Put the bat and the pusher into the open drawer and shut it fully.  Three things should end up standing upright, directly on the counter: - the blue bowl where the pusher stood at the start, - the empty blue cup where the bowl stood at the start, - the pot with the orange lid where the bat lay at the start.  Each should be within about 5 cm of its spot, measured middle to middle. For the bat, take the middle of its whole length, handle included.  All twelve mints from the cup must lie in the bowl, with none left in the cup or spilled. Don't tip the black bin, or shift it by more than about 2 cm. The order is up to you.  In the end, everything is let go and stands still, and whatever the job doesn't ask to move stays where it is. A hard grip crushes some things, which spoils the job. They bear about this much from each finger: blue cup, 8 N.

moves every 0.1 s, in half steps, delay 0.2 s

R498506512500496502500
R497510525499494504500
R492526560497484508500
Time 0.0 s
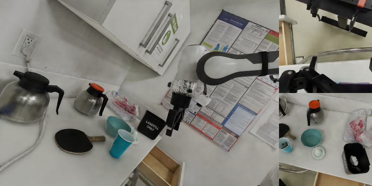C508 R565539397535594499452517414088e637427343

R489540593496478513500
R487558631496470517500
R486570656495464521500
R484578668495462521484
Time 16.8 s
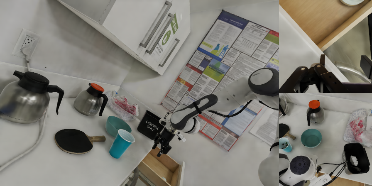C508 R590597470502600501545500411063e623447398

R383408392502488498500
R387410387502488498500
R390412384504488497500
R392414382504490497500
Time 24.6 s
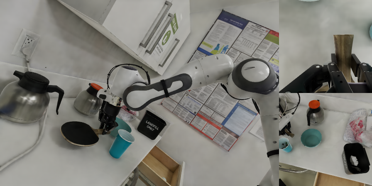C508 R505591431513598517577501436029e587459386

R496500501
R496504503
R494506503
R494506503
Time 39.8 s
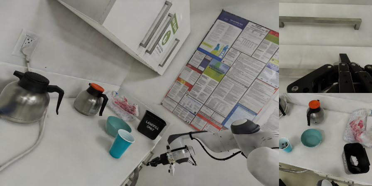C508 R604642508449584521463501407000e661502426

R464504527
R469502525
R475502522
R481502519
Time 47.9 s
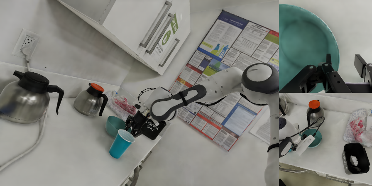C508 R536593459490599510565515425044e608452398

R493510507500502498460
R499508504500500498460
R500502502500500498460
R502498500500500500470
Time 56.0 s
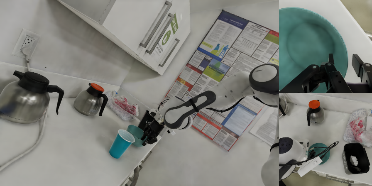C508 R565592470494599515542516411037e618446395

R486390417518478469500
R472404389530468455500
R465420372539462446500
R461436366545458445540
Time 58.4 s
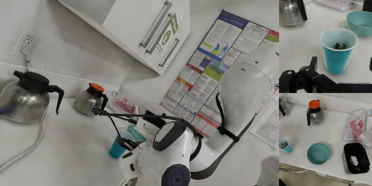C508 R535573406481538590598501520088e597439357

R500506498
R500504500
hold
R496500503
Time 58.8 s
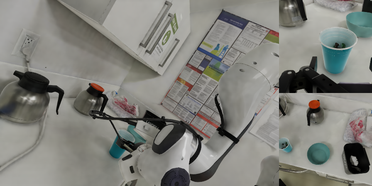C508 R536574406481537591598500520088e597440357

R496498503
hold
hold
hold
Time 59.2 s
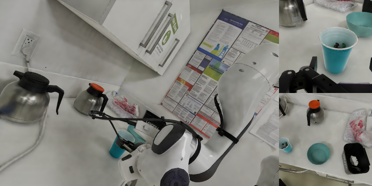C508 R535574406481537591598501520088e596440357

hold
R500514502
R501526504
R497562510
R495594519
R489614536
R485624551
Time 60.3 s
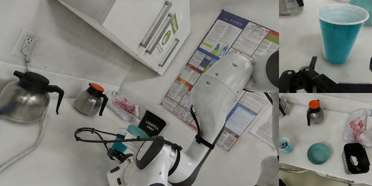C508 R535592412482538591598500519088e582453364

R487508524
R492504511
R492502503
R496504503
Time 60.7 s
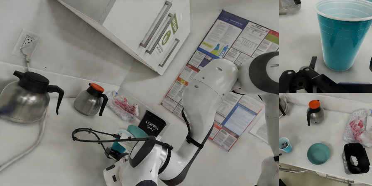C508 R533596419483537592598500518088e579458368

R496504503
R496504503
R498504502
hold
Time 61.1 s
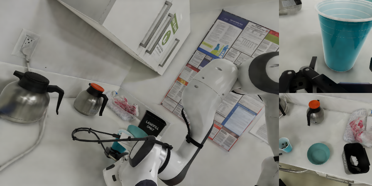C508 R533596419483536592598500519088e579458368

hold
hold
hold
hold
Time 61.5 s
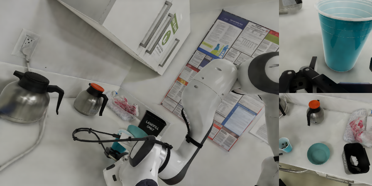C508 R532597419482537591598500519088e579458368

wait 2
R497496508
R496496517
R494496527
R493498535
R492498540
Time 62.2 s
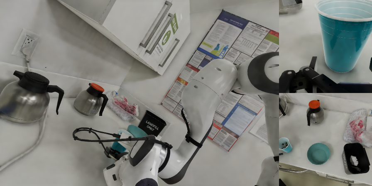C508 R532597420482537591598500520088e579458368

R492500542
R492498542
R494496539502500498500
R496482531514500500500
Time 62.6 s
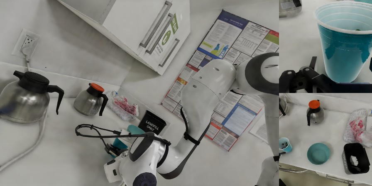C508 R531596426481537591598501520088e580458370

R499468520524500501500
R499464510527500502500
R500470502527500502500
R502480498518500501500
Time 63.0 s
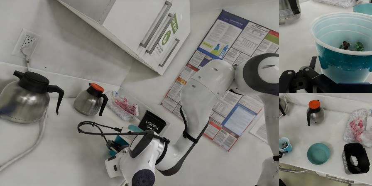C508 R531592431481530593598501520088e580458370

R504488497512502500500
R506492499508502501500
R506492501506504499500
R506494501506504499500
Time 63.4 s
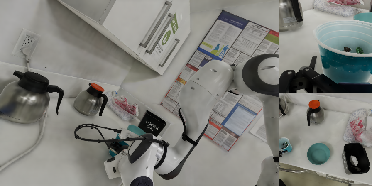C508 R530591430480525595598501521088e578459369

R506494501506504499500
R506496499506502499487
R506498499504502499487
R504500497502502500491
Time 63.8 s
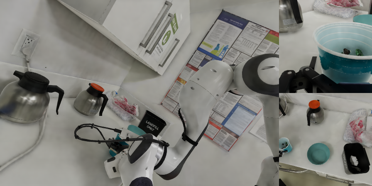C508 R530590431480524595598500520087e578459369

hold
hold
hold
hold
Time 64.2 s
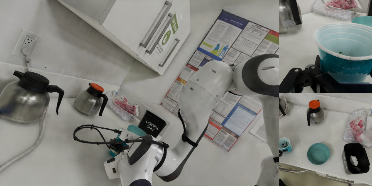C508 R531590430481522596598500520076e578460369

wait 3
R501488506
R503474510
R505450518
R507428523
R509426523
R515432518
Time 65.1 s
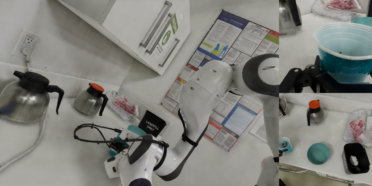C508 R530587432481521596598501519076e579458368

R516452510495498495500
R515468504495498495500
R512478500497496494500
R510484501497496492500
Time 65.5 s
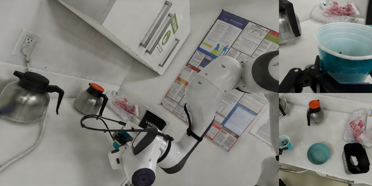C508 R531581434482521596598503518076e582454368

R508486501497496492500
R506484501497496494500
R506484501
R504486501
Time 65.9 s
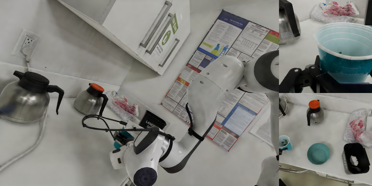C508 R531581434482521596598501518076e583453368

R502492502
hold
R496502501
R496504501
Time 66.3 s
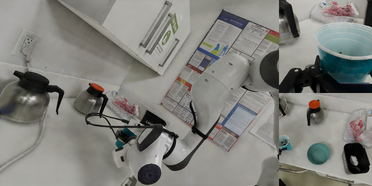C508 R533578434481523596598500519076e586451368

R496504501
R496504501
R498506500
R498506500
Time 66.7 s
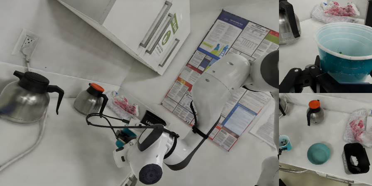C508 R532578434481523595598500520076e586450368

R498506500
R498506500
R498506500
R498504500
R496502501
R496502503
R496500503
hold
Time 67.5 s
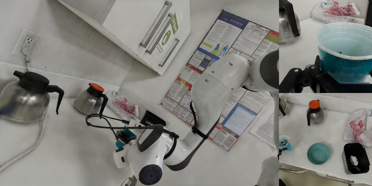C508 R532579434481523595598500520076e586451368

hold
hold
hold
hold
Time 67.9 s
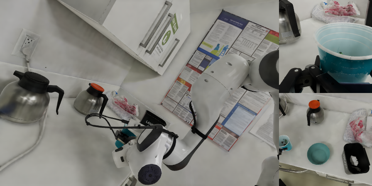C508 R532579434481523595598500520076e586451368

R509494509500502498500
R519488518
R546472540501502494500
R571458560501504490500
R601440580498504486500
R618428590497506482500
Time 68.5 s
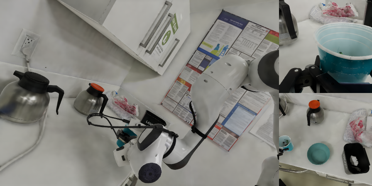C508 R534578438482522596598499519076e587450369

R629420595497506480500
R632420592497506478500
R632430590497506476500
R630438590496506474500
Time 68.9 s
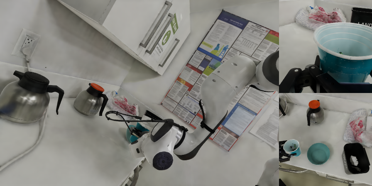C508 R550571454488522597599492514076e596445372

R629456593496506470500
R627470595497508468500
R623490595497510466500
R617506596497510466500
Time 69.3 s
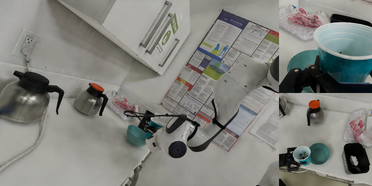C508 R570563471495523597597480510076e607439375

R598520589497508466500
R583534585497508466500
R554542569496502460500
R533546558493498452500
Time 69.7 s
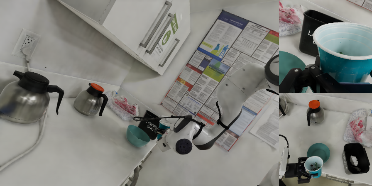C508 R589562486504522597594465504076e610440380

R501542538491492437500
R479534523489486425500
R465526511490484419500
R458520502490484417500
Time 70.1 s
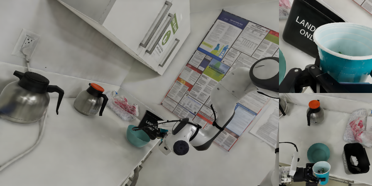C508 R595568494509522597582443505076e607445386

R457516498490486419500
R457512498491486421500
R464510499490488429500
R470508500491490437500
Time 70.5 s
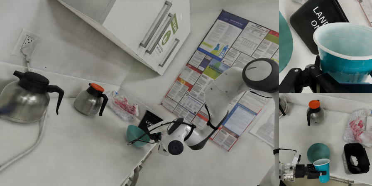C508 R589570495508521597551415514076e602448387

R474506500492492443500
R476504499492492447500
R476504499493494449500
R476504499493494449500
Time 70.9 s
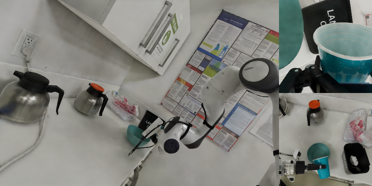C508 R584571495508521597522404519076e599450386

R475504497493494449500
R473502498491492449500
R473502498491492449500
R473500498493494449500
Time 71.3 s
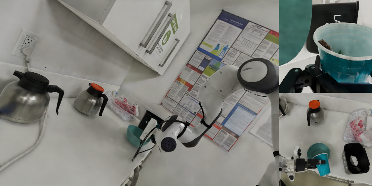C508 R581571496508521597496402521076e596451385

R473500496493494449500
R471502494493494449500
R471502494493492449500
R471502494493492451500
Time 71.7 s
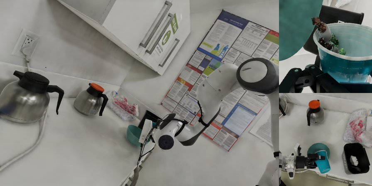C508 R576570496508521597469408523076e594451384

R473502494491494451500
R473502492491494449500
R472502490491494451500
R472502490493494451500
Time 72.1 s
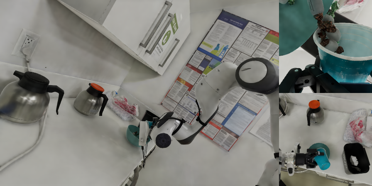C508 R573570495508521597450417522076e593452382

R478504491492496461500
R485506492493498469500
R491508493495500480500
R497508494494502487500
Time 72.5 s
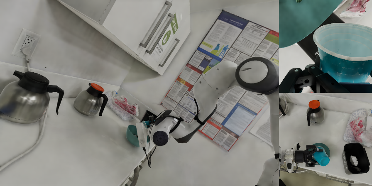C508 R568569495508521597431430521076e591452381

R499508494495502491500
R499506494495502493500
R499506494495502495500
R499504494
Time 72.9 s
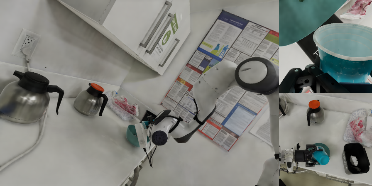C508 R568570495508521597429433521076e591453381

R499502496
hold
hold
hold
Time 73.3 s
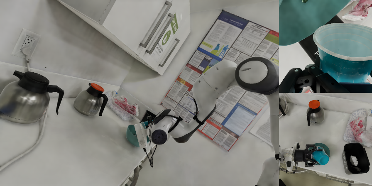C508 R568570494509523597428435522076e590452380

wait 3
R502498500501502508500
R506498501502504514500
R514492502503508536500
R523488503506514556500
R525482503510520581500
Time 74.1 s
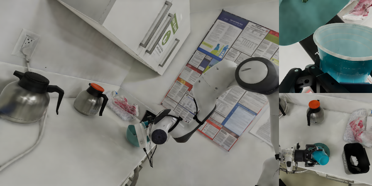C508 R568570494510523597430433523076e590452380

R520476501512524597500
R493470497517524605500
R469466492519526604500
R430464490524528598500
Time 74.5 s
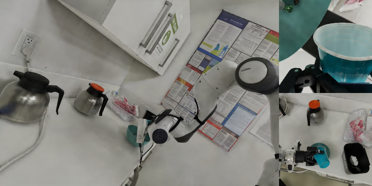C508 R571569496512523597461411525076e591452381

R400466490525530591500
R364470483530534593500
R345480478532538596500
R333492465535540600500
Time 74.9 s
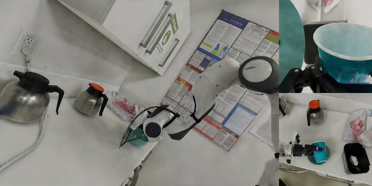C508 R560564494515520597510402519076e591452381

R330502456537542602500
R348516453539544601500
R364524457539546601500
R405538469536544596500
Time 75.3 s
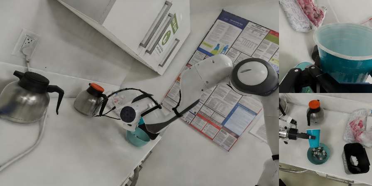C508 R532561486527517595563422497076e581461379

R437548481535542590500
R481562495532542584500
R510572503532540582500
R525586506529536573500
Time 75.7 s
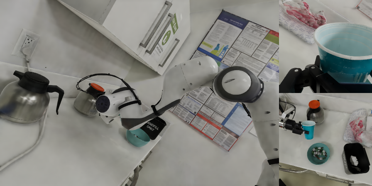C508 R520566480536519591586454476076e574472378

R531594506528534565500
R525590504521526546500
R517582504514518530500
R508562503511512519500
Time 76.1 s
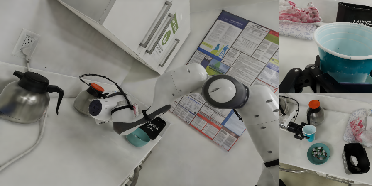C508 R523579480542523588591488459076e570481380

R504544501508510513500
R502524502505508509500
R502510502505508509500
R502502502505506507500
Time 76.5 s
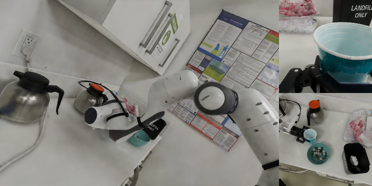C508 R524589480544523587590496456076e568488382

R506500501505506507500
R508502501505506507500
R508502501505506507500
R506500501505506505500
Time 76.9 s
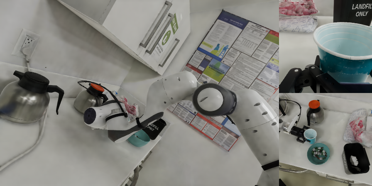C508 R523589480544523587590497456076e568489382

R504498501504504501500
hold
hold
hold
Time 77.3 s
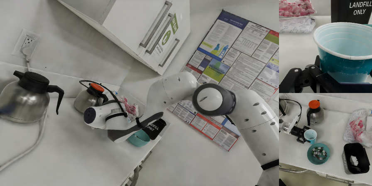C508 R524590481546524586588500453076e569490383

hold
hold
hold
R498498500500498500512
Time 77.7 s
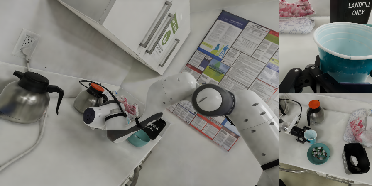C508 R524590481546523586588500453076e568490383

R498498500500498500512
R500498500500500500510
hold
hold
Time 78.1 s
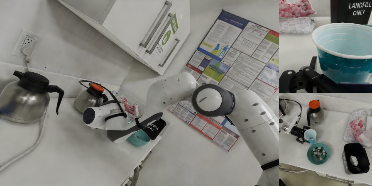C508 R524590481546523586588500453088e568490383

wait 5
R494496489
R488494475
R472484445498498498500
R458474419498496498500
R455460412491486491500
R459450411482476484500
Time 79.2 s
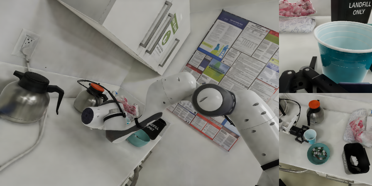C508 R522590477545523586589500454088e568489382

R478438432470460472500
R491430453458446464500
R507426477449432457500
R521426489443424452500
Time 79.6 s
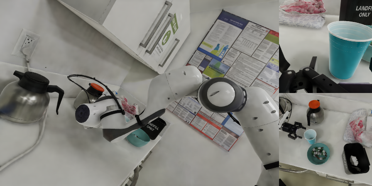C508 R512584466536526590593491466088e569482377

R527430494443418452500
R525436494445412453500
R515444490454408458468
R502452488458404462468
